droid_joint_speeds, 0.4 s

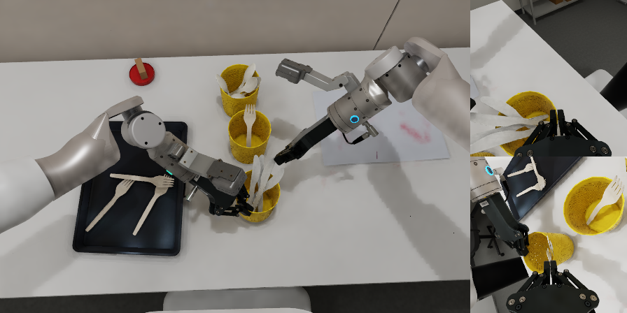R joints 97 38 -118 -74 83 43 59, 425 -102 152, -24 65 -72, 70 -40 -59, 2. L joints -78 34 104 -81 -50 -9 -60, 336 -38 107, -42 -71 -57, -85 52 -2, 3. Camera 149 -10 852, 38 -1 -93, -3 -100 0

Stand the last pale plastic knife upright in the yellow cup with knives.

[0.01, -0.03, -0.01, 0.02, -0.02, 0.01, 0.03, 0.78, 0.00, 0.00, 0.00, 0.00, 0.00, 0.00, 0.00, 1.00]
